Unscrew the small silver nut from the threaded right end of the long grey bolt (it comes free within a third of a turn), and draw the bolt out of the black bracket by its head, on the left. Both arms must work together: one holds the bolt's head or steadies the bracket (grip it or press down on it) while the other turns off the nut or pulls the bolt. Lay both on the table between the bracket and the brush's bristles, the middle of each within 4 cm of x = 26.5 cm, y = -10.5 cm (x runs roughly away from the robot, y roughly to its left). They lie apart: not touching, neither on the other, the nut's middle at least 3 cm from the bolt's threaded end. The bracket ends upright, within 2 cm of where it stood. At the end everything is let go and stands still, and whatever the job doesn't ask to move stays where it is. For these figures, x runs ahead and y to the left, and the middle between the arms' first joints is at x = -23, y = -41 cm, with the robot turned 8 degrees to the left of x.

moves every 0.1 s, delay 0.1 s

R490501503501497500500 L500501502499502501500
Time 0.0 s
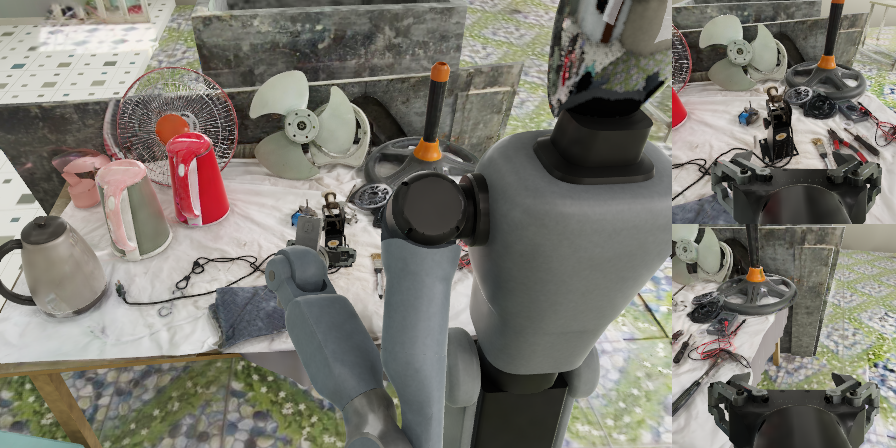C540 R657708480474560576595501532103e667660333 L492703470515555582598501481104e517674327

R480502506501494500500 L500501505498505503500
R465503510502491500491 L499503509496508505491e452491504
R454503513503488500491e526502517 L498504511495510505491e441488508
R444503516504485500486e532505525 L498506511493512506486
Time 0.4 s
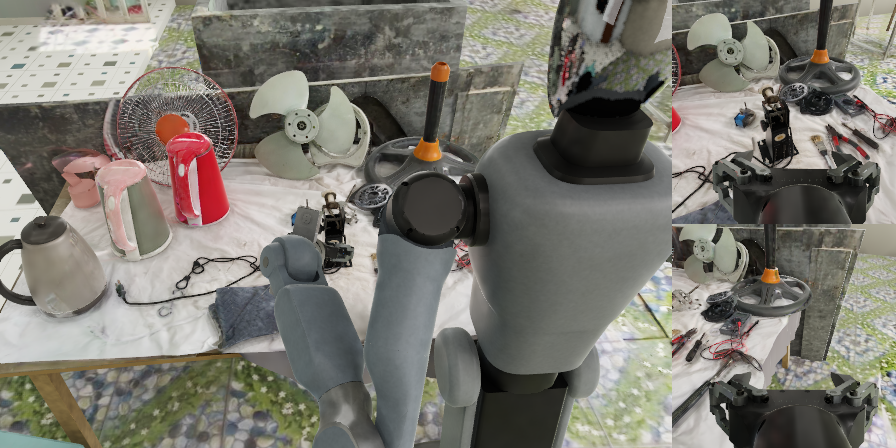C540 R644709484465558574590500543097e672662338 L492704473520560577595506470097e503672330

R439504516505484500491 L498506514493513507490
R439505517505484500487 L498504516494513508487
R439505517504484500491 L497505515493513508491e440478529
R440505518504484500487 L497505515493514508487e440472532
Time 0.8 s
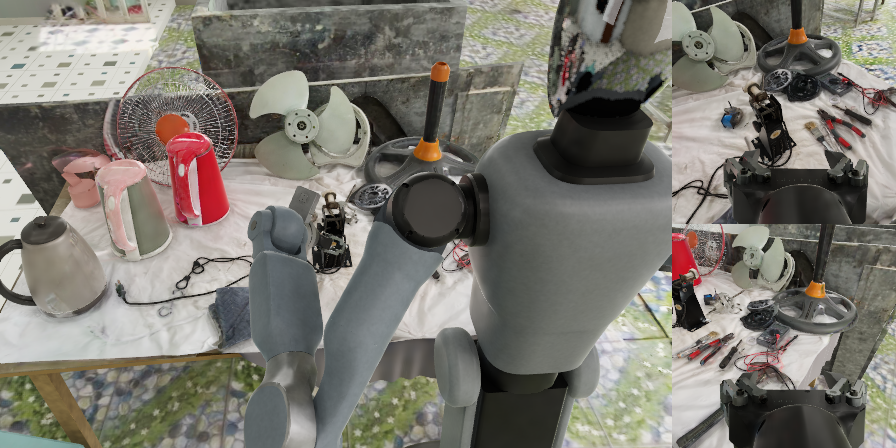C540 R619711490449553567578496563082e682669353 L492705480527570566586512451083e479666340

R440505517504483500491e520523555 L496506514493513508491
R440506517504483500487e515523558 L497506515493513507487
R441506518505484499491 L497505516493513507491
R440506518505484500487 L495505517493513508487e457459544
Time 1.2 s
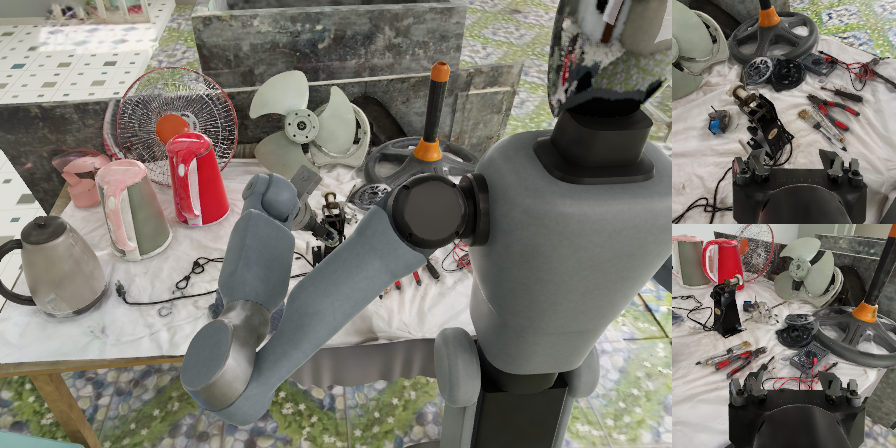C540 R594713496434550556561492579068e686679375 L491707486531579552573515434068e458653356

R440505518504484500490 L496506517493513508490e460451547
R440506519504484500486 L494507518493513508486
R440506519504484500491 L494507518493513508491
R441507519504484499487 L492505520494513508487
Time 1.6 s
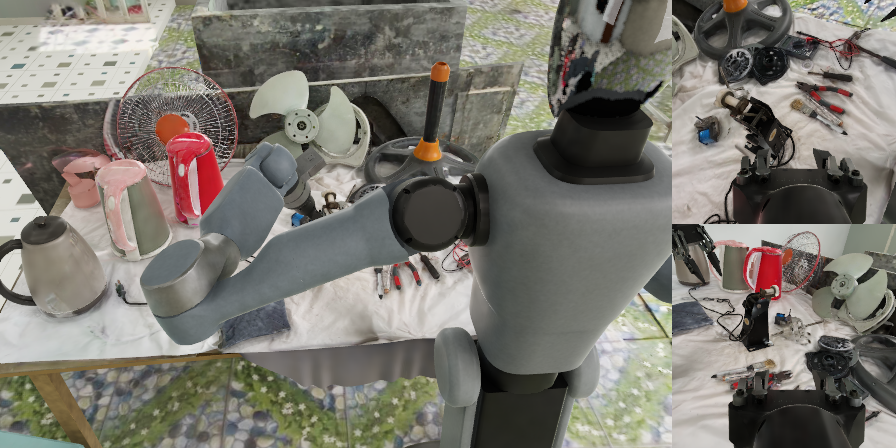C540 R568715503422547541540487591053e680689399 L491709493531587537556515419054e445629379

R441506519505484499491 L491506521494513508491
R441506519505485500487 L486507522493512510486
R441508519504485500491 L488512521492513511490
R441508519503484499487 L493512524492513508486
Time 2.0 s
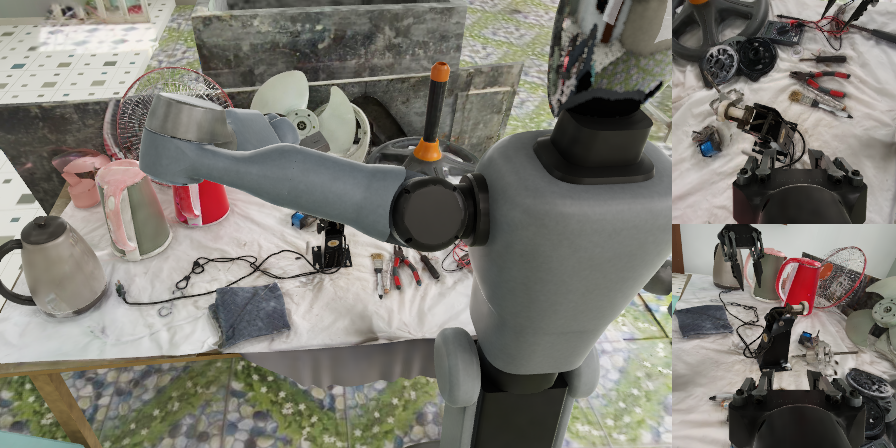C540 R543717509414544525518480596039e667694422 L489711502527593523537513408039e446594410

R442508520504484499490 L492509527493513508490
R449508518504487499488 L491507527494511508488
R455509516503489499492 L493507524495510507492
R465507513502490499492 L494506519496508505492
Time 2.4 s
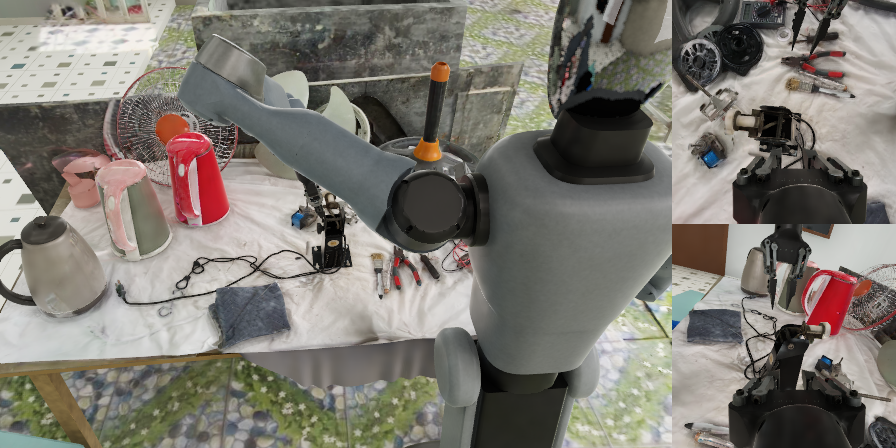C540 R519719516410543507496474596024e649691443 L487714513519598509517506402024e456587433

R472506511501492499495 L495504516497506504495
R483506508501496499500e489487523 L495503511498504503500
R489505505501498499500e497488518 L497502507499503502500
R497504503 L498501502e500504502
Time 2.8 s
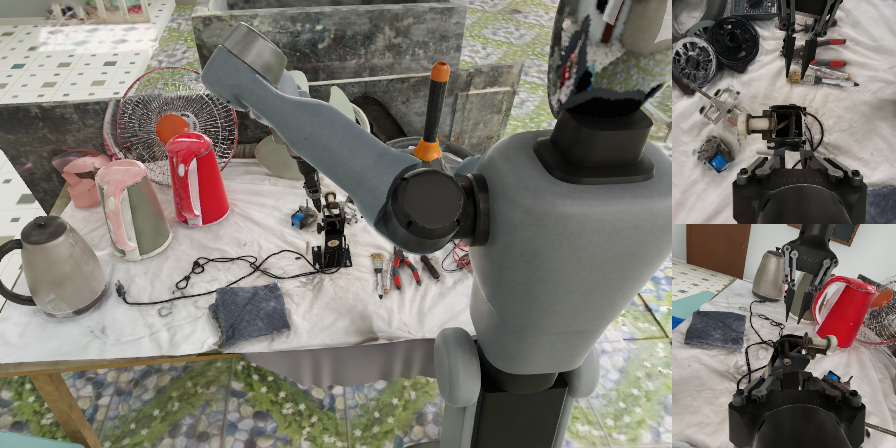C540 R511721518410544503489473596021e643688451 L486715517516599505511504401021e461587440

R500501502
hold
hold
hold
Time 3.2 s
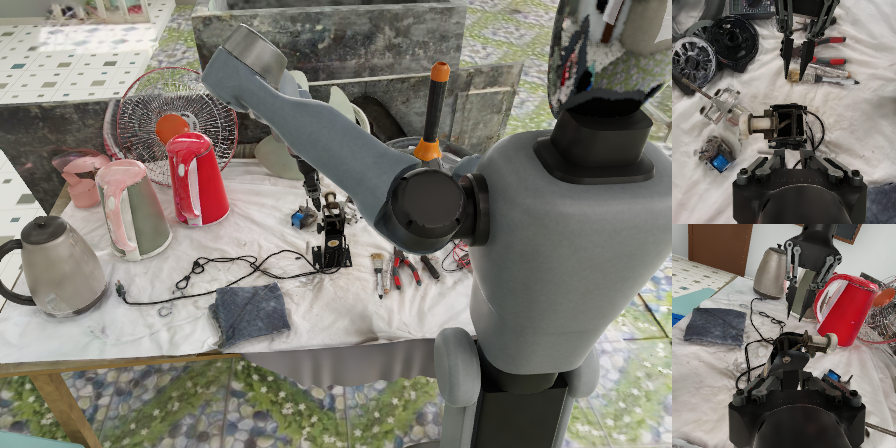C540 R511721518410544503489473596021e642687452 L486715517516599505511504401021e461588441

R492503498 L501509499
R486505497 L502516499
R486505496 L502516498500501500500
R490504498500501500500e499495506 L502511500
R491504499e501494508 L502508501
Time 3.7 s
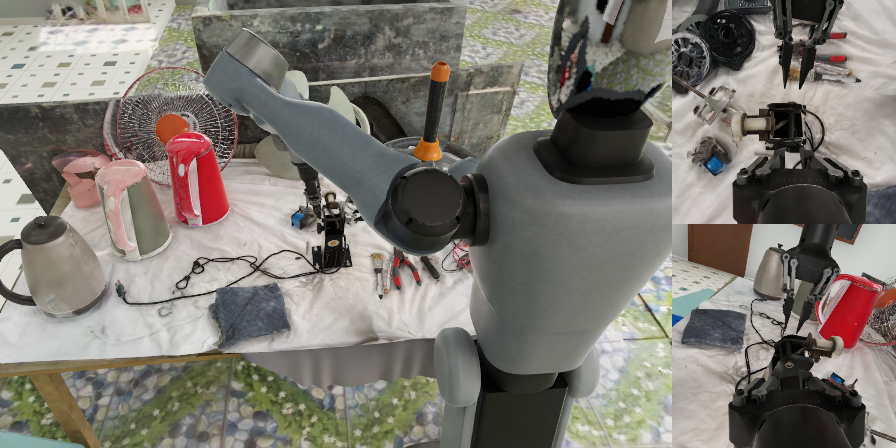C540 R506722517410543503490473596021e640687453 L487721516516599505511504401021e461590442

R494505499 L502506501
R495504500 L502505501
R495502499 L501503502
R495501500e501494507 L501504501
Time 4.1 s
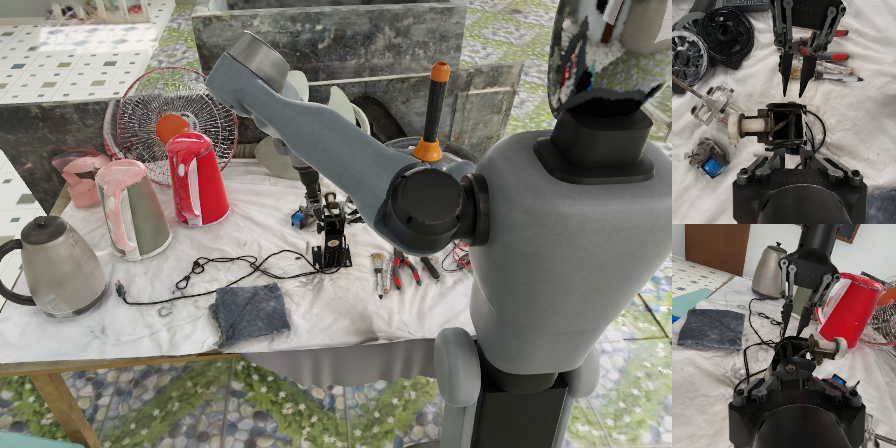C540 R504724517410544503490473596021e639685455 L487723516516599505511503401021e461591443

R494502501e502492509 L502505502
R496503501 L503506501
R498503500 L502504501
hold
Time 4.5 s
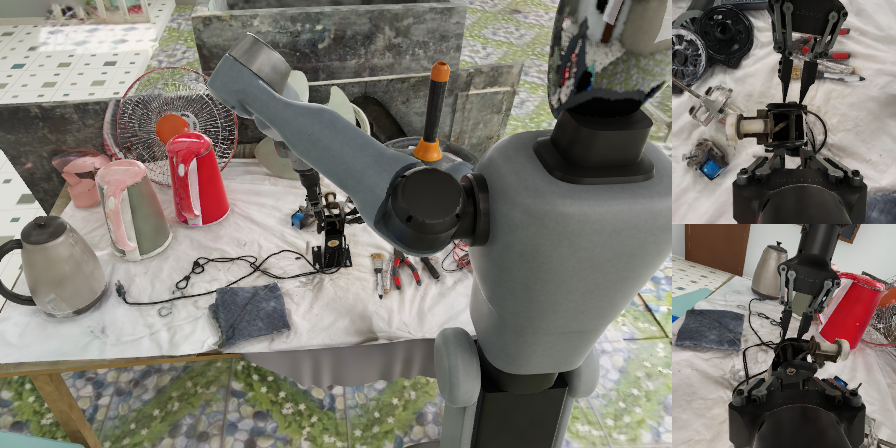C540 R502724517410544503490473596021e639684457 L487725516516599505511503401021e461592444

hold
L501499501
L501499501
hold
R500500500500500500480 L501499501500501499479
R500500500500500500480 L501500501500500500479
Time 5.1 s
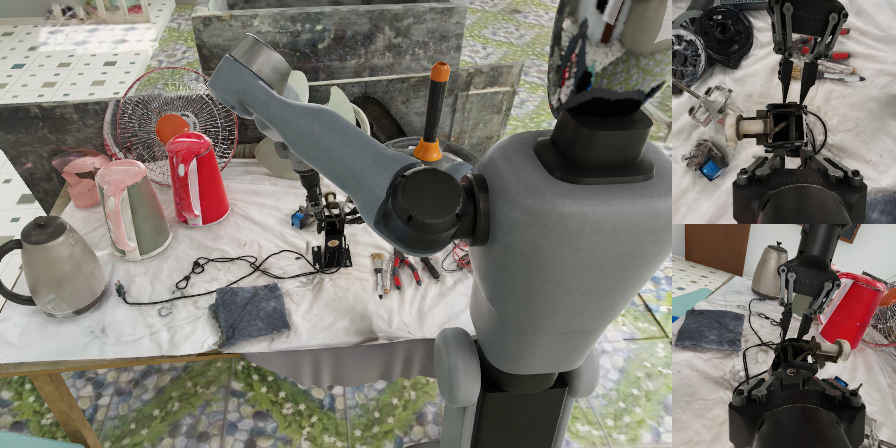C540 R502724517410544504491473596012e639684457 L488725516517598505510504401013e461592444

R500500500500500500488 L499500500500500500487
R500500500500500500490 L499500500500500500487
R500500500500500500490 L499500500500500500487
R500500500500500500489
R500500500508500501490
R500500500516500501490
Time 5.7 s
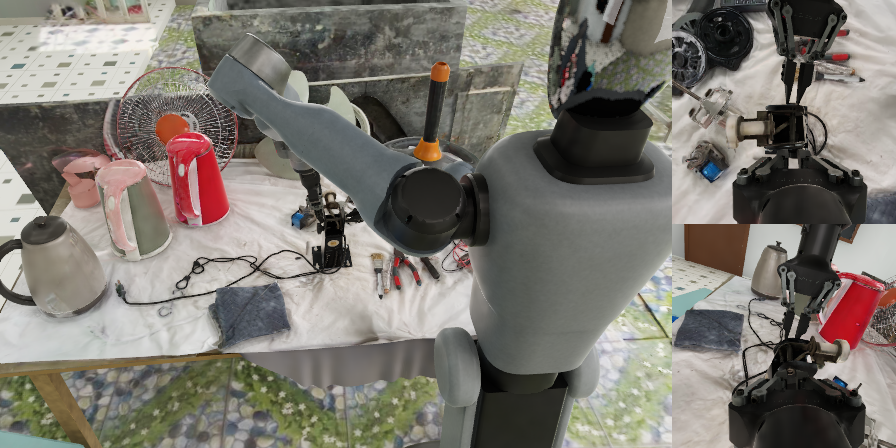C540 R501724517410543506491468594011e640684456 L488725517516599505510504401013e462592444

R500500498518500502490
R501500498518500502490
R501500498518500502490e514499498
R501500498518500502490e513498499
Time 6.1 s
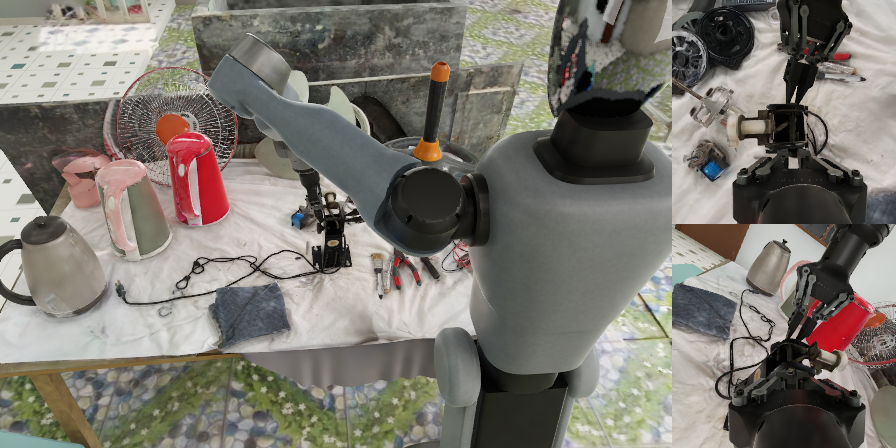C540 R501724517409537518493443582011e644686454 L487725517516599505510504401013e462592444

R501500498519499501490
R501500499518500501490
R501500499518500502490
R501500498518500502490
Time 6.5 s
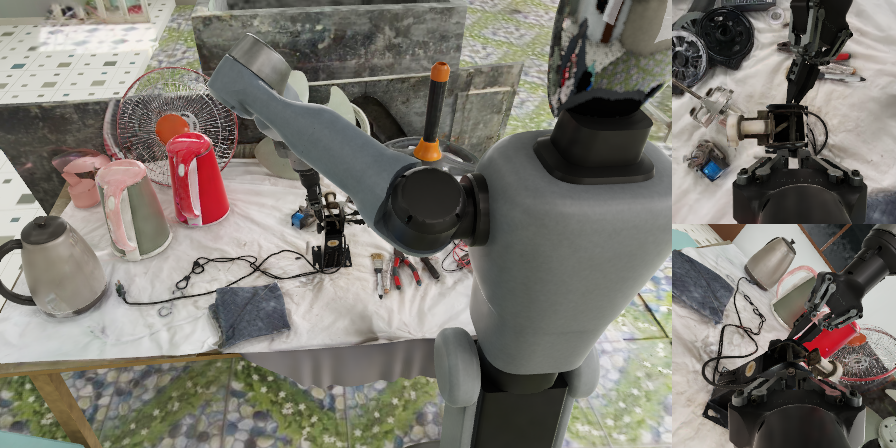C540 R501724517408529527493422563011e647686453 L487725517516599505510504401013e462592444

R501501499518500502490
R501500499518500502490
R501501499518500502490
R501501499518500502490
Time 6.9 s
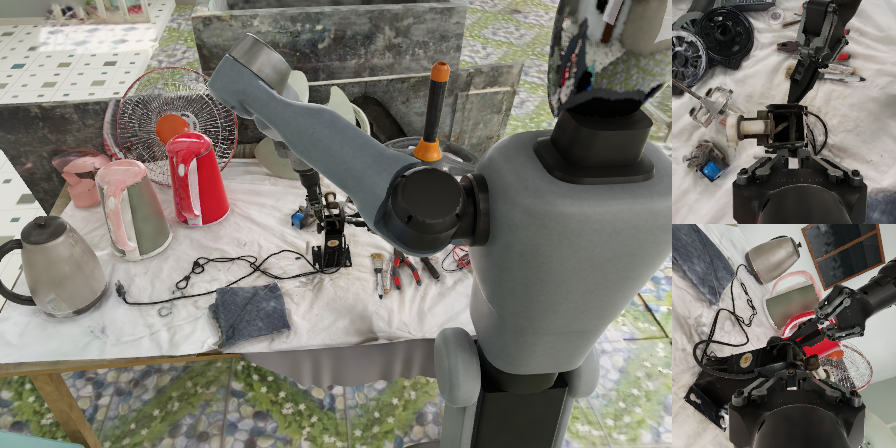C540 R501724517408518534496408539011e648687452 L488725517516599505510504401013e462592444

R501501499517500502490
R500501500517500502490
R500501500518500502490
R500501500518500502490
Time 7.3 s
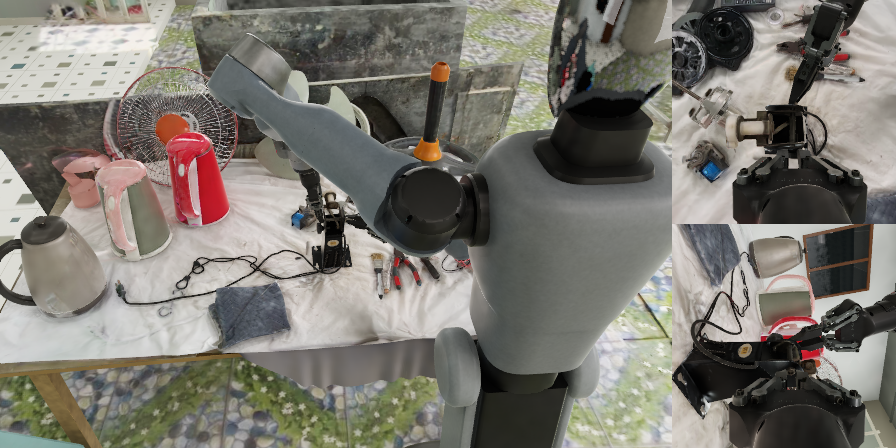C540 R502724517407506537499401512011e646687451 L488725517517598505510504401013e462592444

R500501500518500502490
R500501500518500501490
R501501500510500500490
R503501500
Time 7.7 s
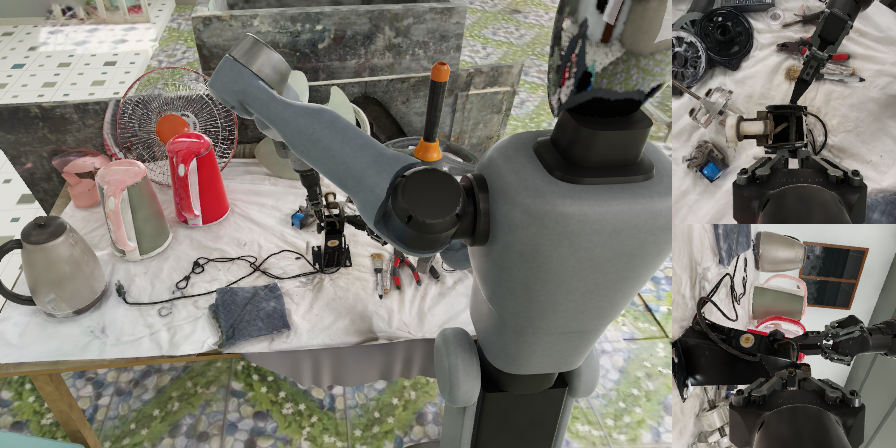C540 R502724517407496537501400490011e644688451 L488725517516598505510504401013e462592444

R507501500
R510501500
R512501501 L497500500
R512500500e511495503 L494500500
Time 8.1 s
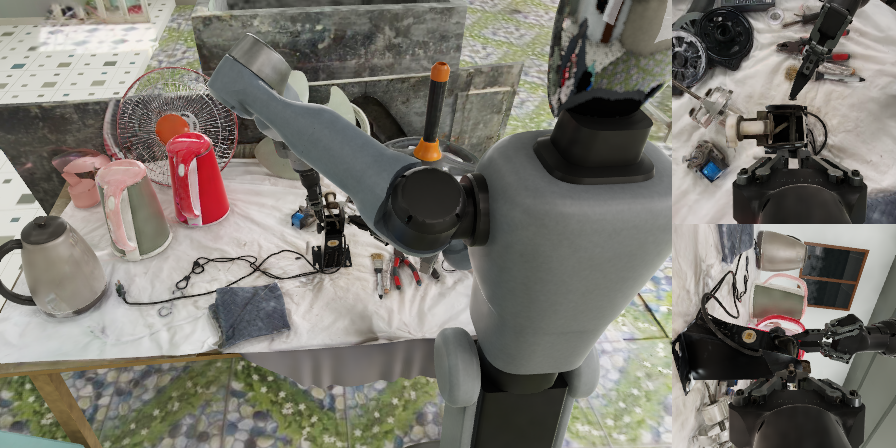C540 R506724518407496537500400490011e646687452 L487725517516599505510504401013e461593444

R511500500e510495503 L489500499
R509498501 L485500498
R505498501 L480500498
R502499501 L477500497
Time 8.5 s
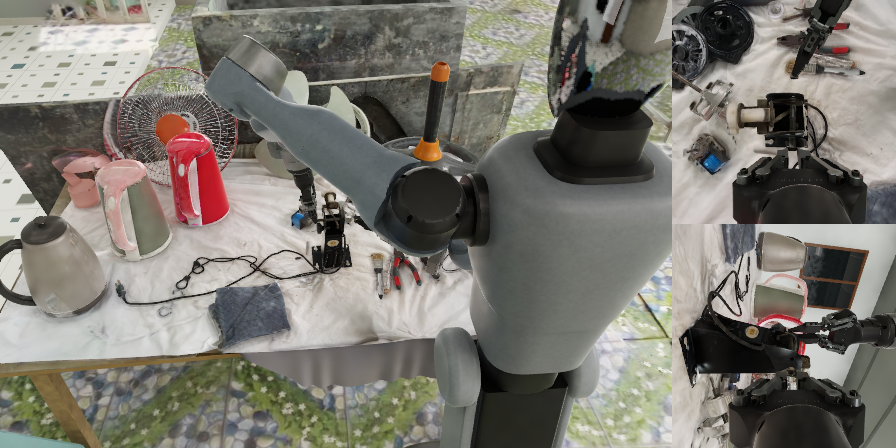C540 R508724518407496537500400490011e649686452 L482725516516598505510504401013e460593443

L476500497
L476500498
L481500499
L486500499
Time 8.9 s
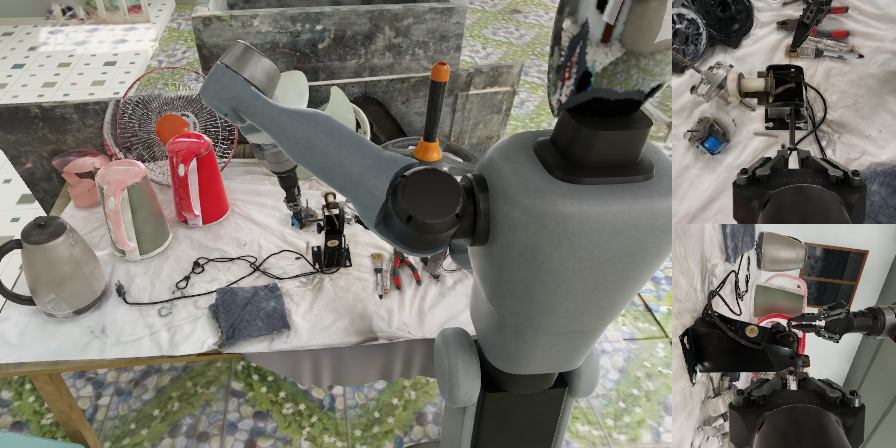C540 R508724518407496537500401490011e649686452 L472725515516599505510504401013e458594440

L494500499
L498500500
hold
hold
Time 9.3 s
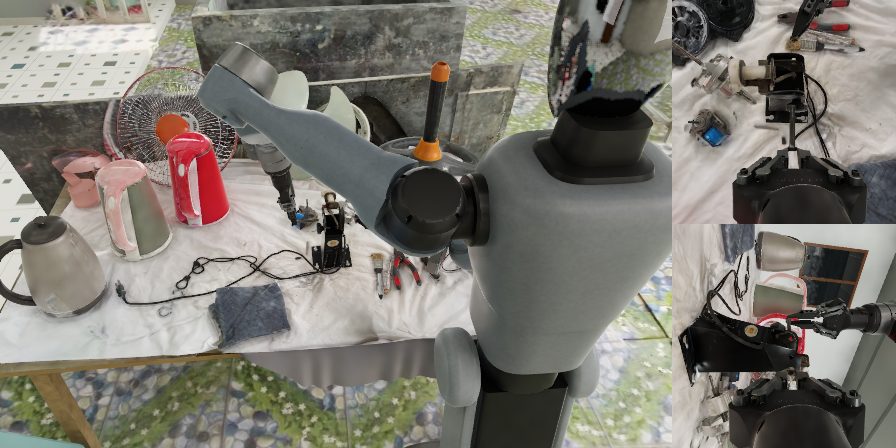C540 R508724518407496536500401490011e649685453 L471725515516599505510504401013e457594439

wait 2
R501503501502499497490 L501499498500499500490
R501505501505498494490 L501498496500497500490
R502508503508496489490 L501496492501495501490
R501510504510495486490 L501496489502494501490
R502511506512494483490 L503496486502493501490
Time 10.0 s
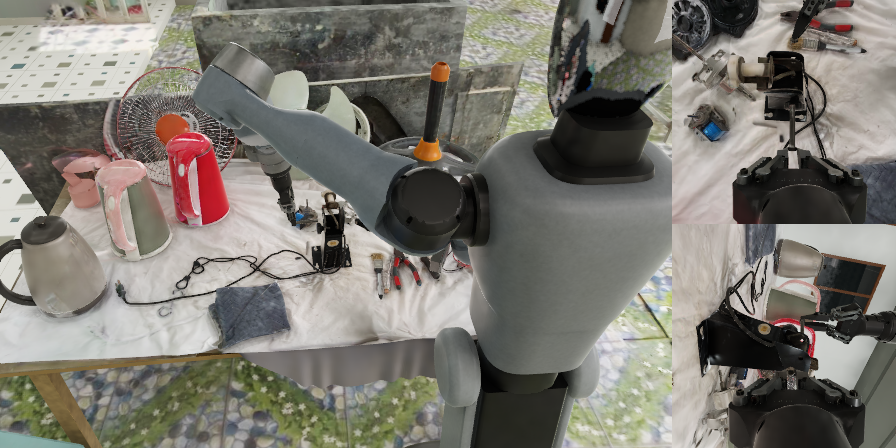C540 R509728519405506532487403480011e651682457 L470724512514599508517505402013e456593436

R501513505513493481490 L503496484501492501490
R502512505513493481490 L505495484501492500490
R501512505513493482490 L504495485502492500490
R501513504513493482490 L504495485502492501490
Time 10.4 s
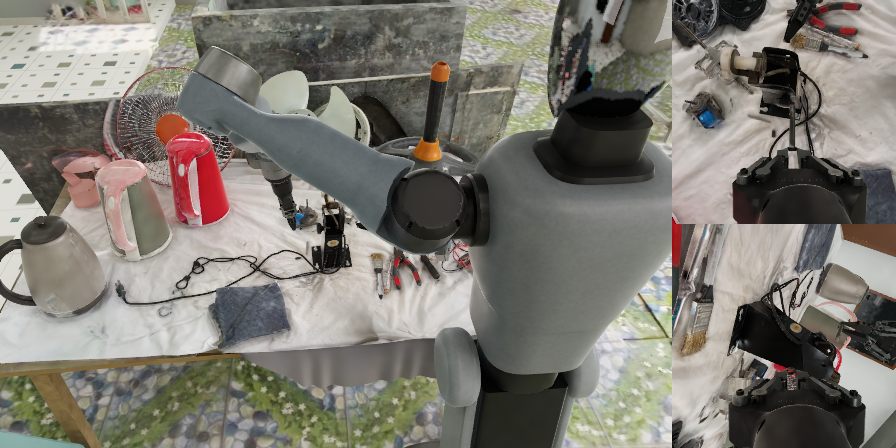C540 R511735521407528526464416460011e651674465 L470723506512599511529508405013e452592427

R501514505513493481490 L505495486501492501490
R499513503514493481490 L508495487501492501490
R498512503514493482490 L508496488502492501490
R498514501513492482490 L510497489502493501490
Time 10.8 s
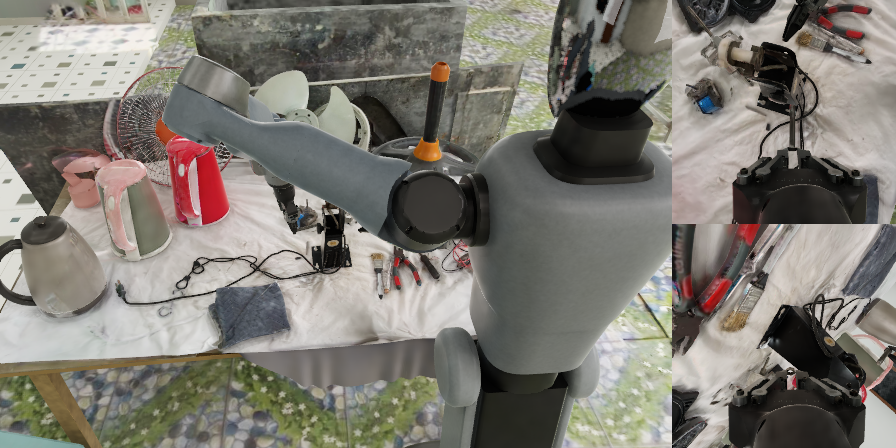C540 R512742524416548525447439441011e648666472 L471721501507599515541511409013e449592420

R498516502513492481490 L510497490501492501490
R495520502513493481490 L512497492501492500490
R493523502513493481490e472497506 L512497493502492500490
R493523500511494484490e473502502 L513497495502492501490e503492499
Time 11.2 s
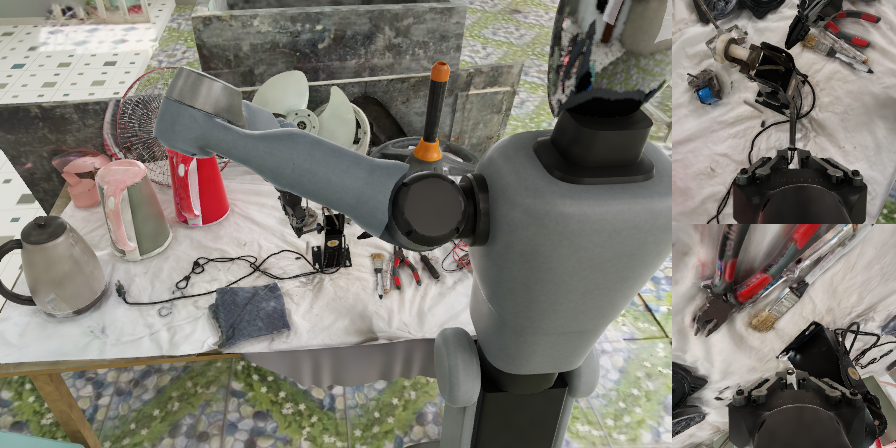C540 R512751525430566528441468426011e641661476 L474721497504598517552513415013e447592415

R493521500509496487490 L516497495502493501490e506487506
R497520499505497493490 L514498495501493502490
R497514501 L515500495501492501490
R502512503 L518500498502493501490
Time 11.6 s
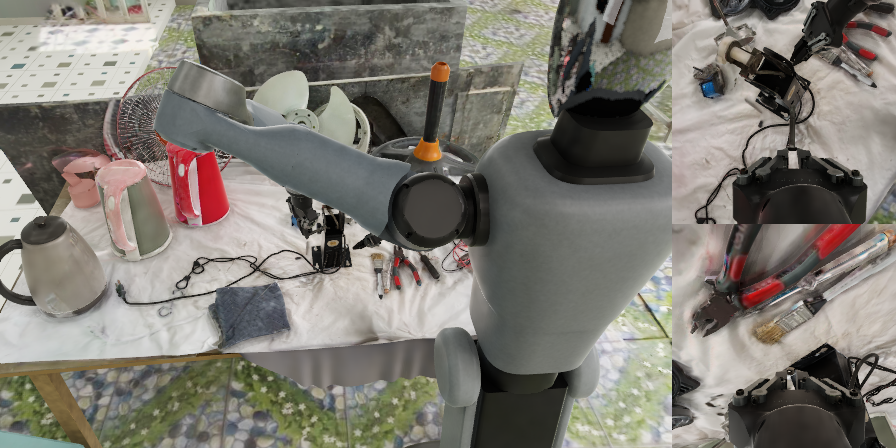C540 R510758526436571530441480421011e633662476 L480720496500598520562516423013e448590417

R499509499 L519501496501493501490e508489515
R498505499e499509494 L519501497501493501490e513483521
R498503499e500509494 L516500497501493502490
R498501498499501500514 L516501496501492502490
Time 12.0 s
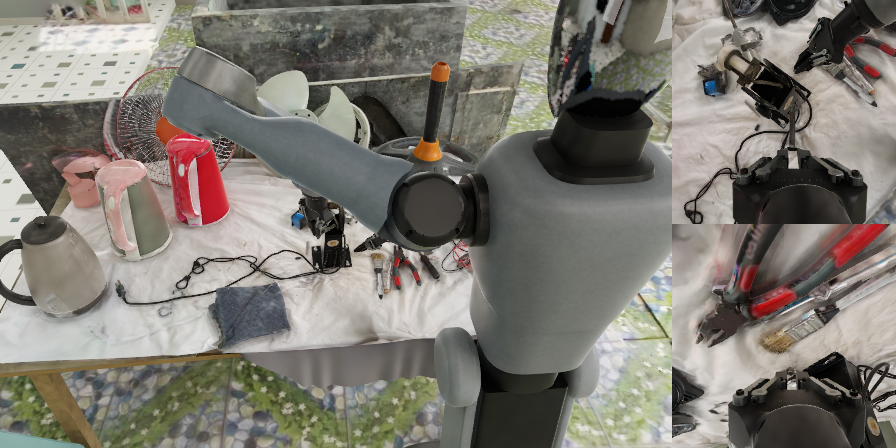C540 R510760525436571530442481421011e632664475 L486720496495597522570519432013e451587422

R500501499500501500510 L518501496501492501490e511491519
R499501499500500500508 L518501497501493501490e514489521
R499502498 L516501497501493502490
R504495497 L517501497501493501490
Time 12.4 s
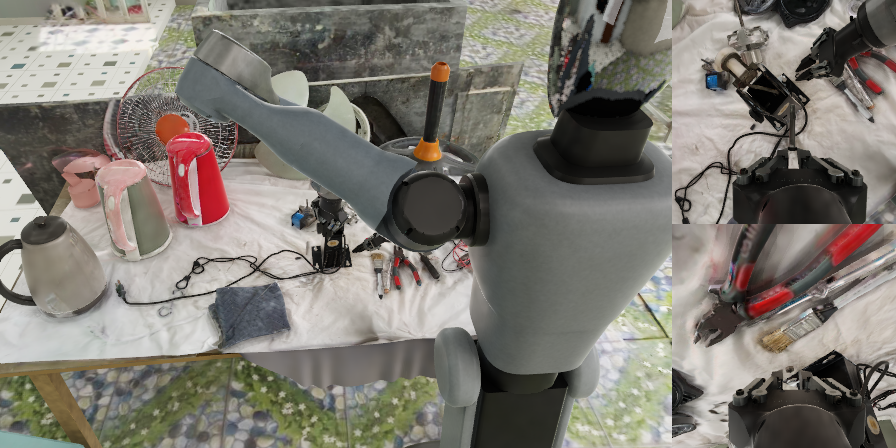C540 R510760525436570530441480422020e634664475 L492721495490597523578522442013e456584429

R508489495 L519501498501493501490e519488524
R517477494e529497500 L518501498501493501490e525483528
R522468495e537494500 L515501497501493502490
R532467495 L518507505501490502490
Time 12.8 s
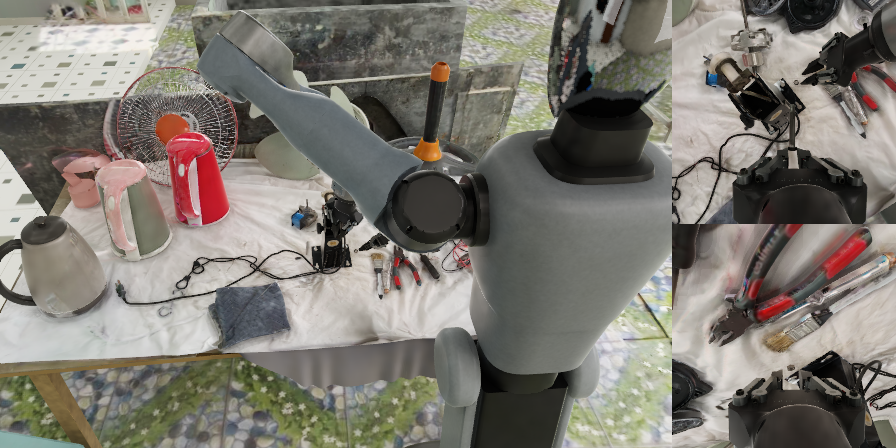C540 R518754524437572531440481422020e643662475 L499721494485596523584524452013e464582440

R539468495 L524511516502489502490e534501542
R544468499 L529518529503486503490e545509553
R543468498 L532522536504483504490
R543468497 L528532538503485502490
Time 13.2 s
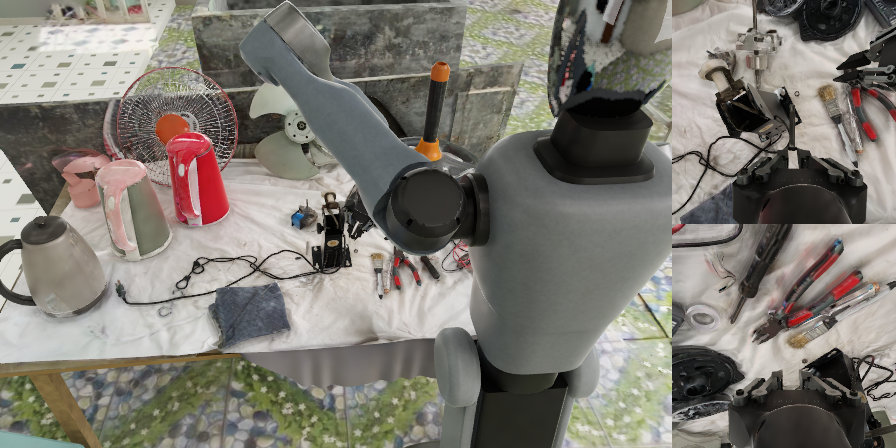C540 R536743523437571530441481422020e663656473 L511728504477595522592529473013e478586457

R544468497 L521539537503489501490
R536472498 L507546532502494502490
R528477499e529488487 L501550527e512549518
R516484498e518494490 L496546516e504544510
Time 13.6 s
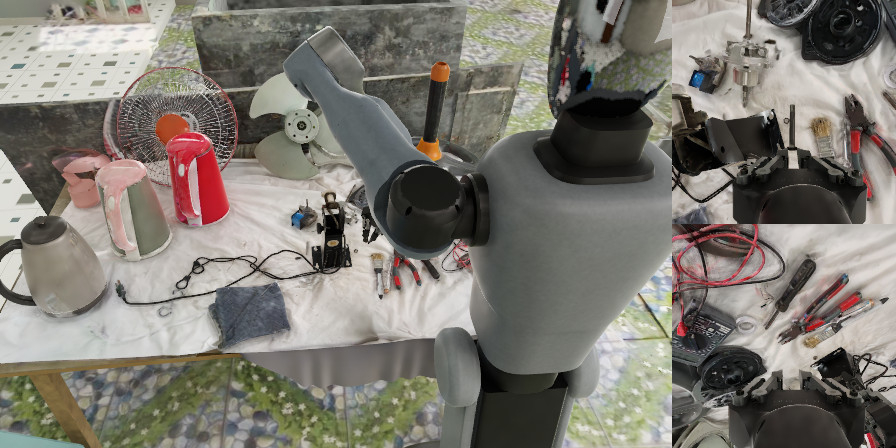C540 R553733522437571530441481422020e677649469 L516746516473594523593531481013e489602470

R510489500 L497540507
R503494498 L500527503
R501496501 L499517502
R499496501 L499510502
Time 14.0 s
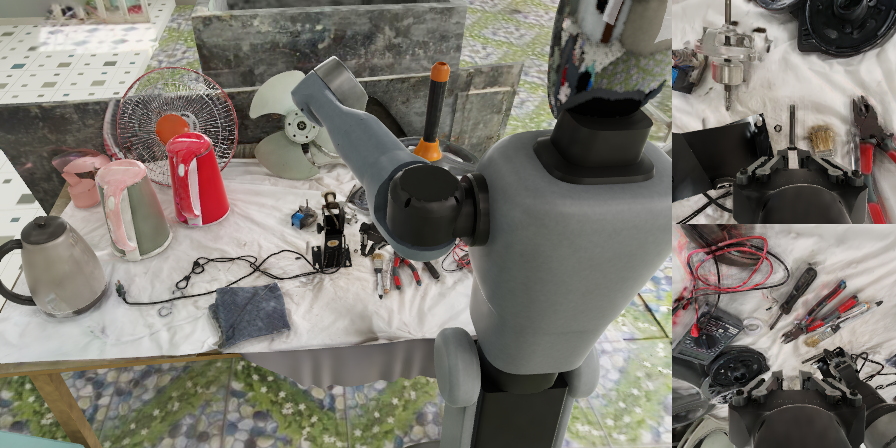C540 R556731522436571530441480422020e681647467 L515758518473594522593531482013e491613473

R499496501 L499508500
R499497501 L500504500
L500502500
hold
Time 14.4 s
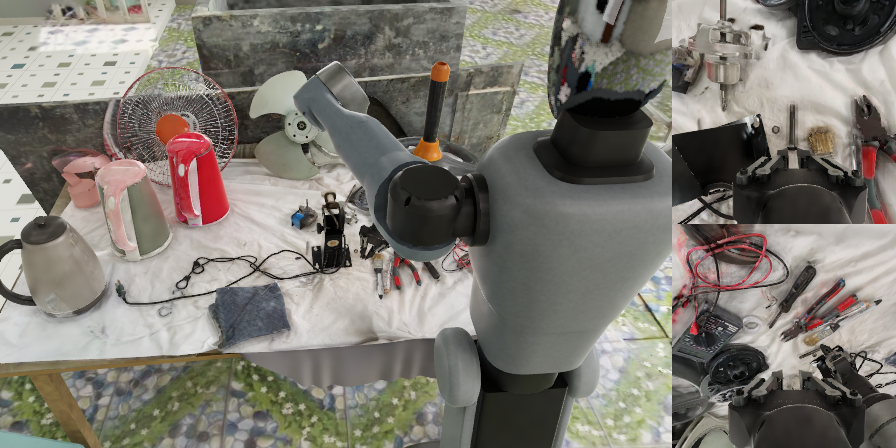C540 R555730522436571530441480421020e681647467 L515760518473594522593531482013e492615473

Le496503498
Le496503498
L500502499
L499502499
L500502499
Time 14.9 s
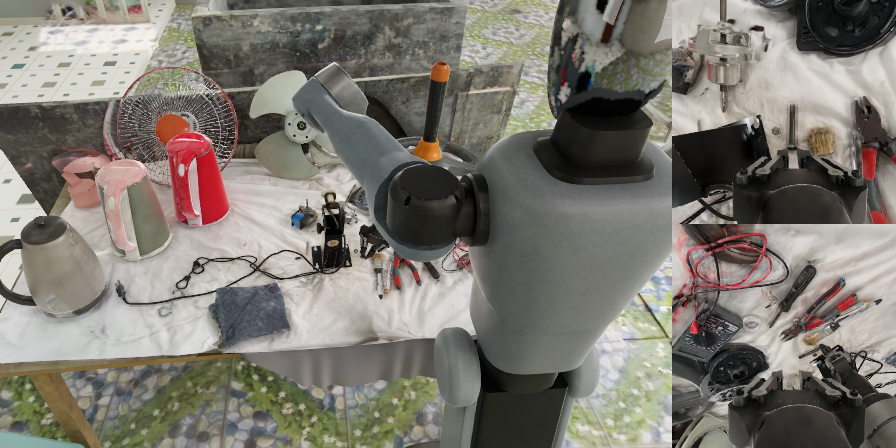C540 R555730522436571530441480421020e681647467 L515760519473594523593531482013e491616473

L500502498
L499502498
L500502498
L500501498
L500501498
L500502498
L499502498
L500502498500500500514
L500501498500500500508
L500502498499500499506
L501503498
L502503498
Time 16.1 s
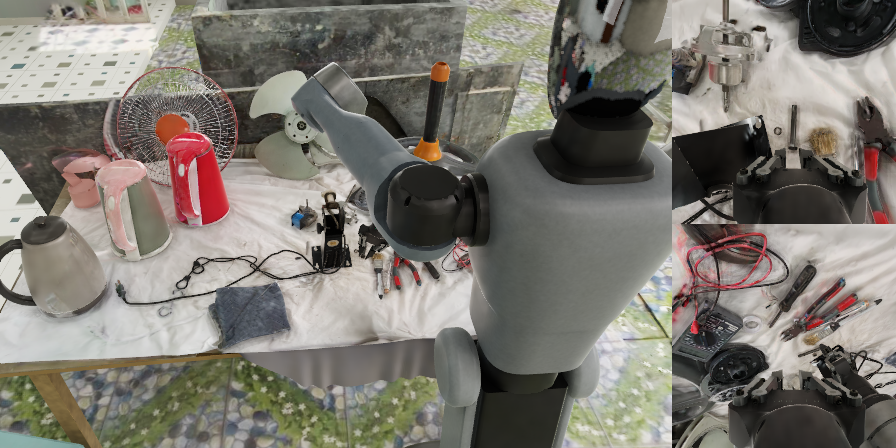C540 R555730522436571530441480421020e681647467 L515760519473594522593531482019e491616473

L502503498
L502503498
L502503498
L503496497
L504490496
L505478494
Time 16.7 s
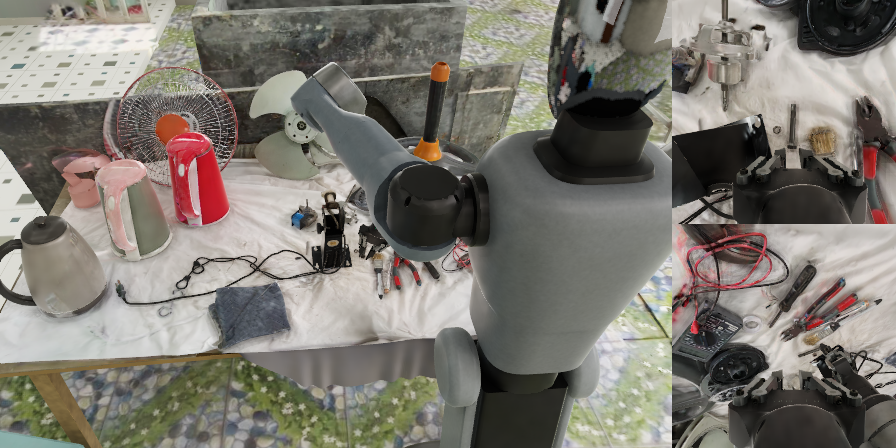C540 R555730522436571530441480421020e681647467 L516759517473594522594530482020e490613472

L506469494
L506463490
L504460485
L502459482
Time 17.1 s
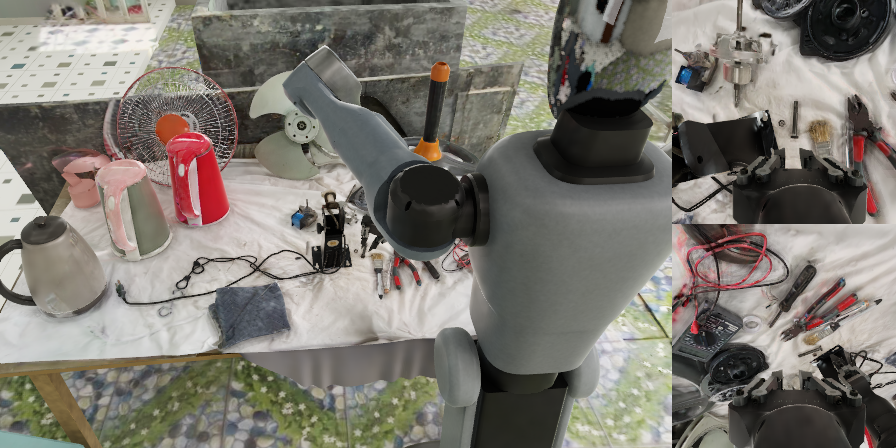C540 R555730522436571530441480421020e681647467 L516745514473594522594531483020e486605469

L502459481e477478481
L502465483e478485482
L503472486
L503481491
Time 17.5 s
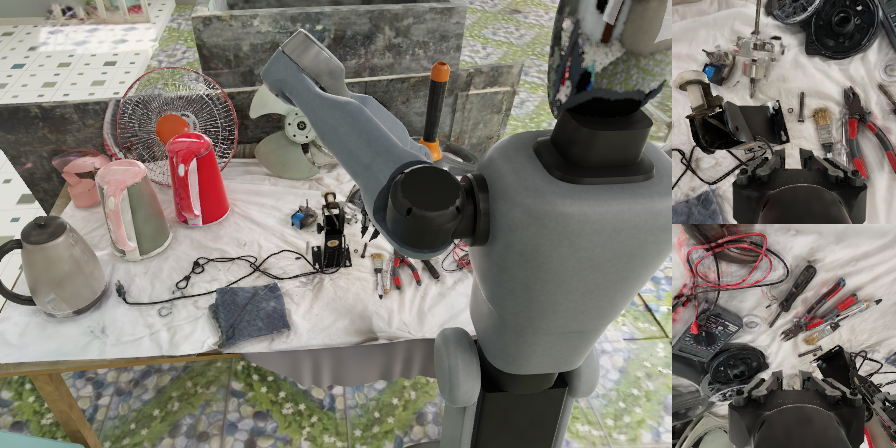C540 R555730522436571530441480421020e681647467 L516731507473594522594531483020e479597463

L502487496
L501494498
L501497500
L500498501
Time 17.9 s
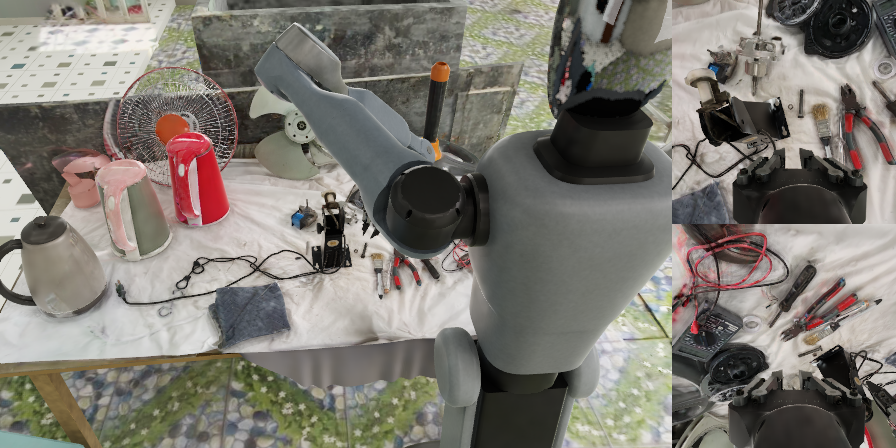C540 R555730522436571530441480421020e681647467 L516729506474594522594530482020e478594461

L500498501
L500498501
L501498501
hold
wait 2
